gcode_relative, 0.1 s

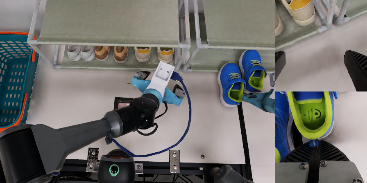R 278 -434 182, 45 0 -89, -12 -99 -6, 0. L 317 -99 209, 60 -29 -75, -43 -90 0, 95. Camera 88 -18 846, 29 0 -96, 3 -100 0

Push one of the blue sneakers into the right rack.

T1 G91 G1 X-0.4 Y4.2 Z-0.4 A1.2 B0.0 C-3.2 S0.0
T2 G91 G1 X0.0 Y0.0 Z0.0 A0.0 B0.0 C0.0 S96.5
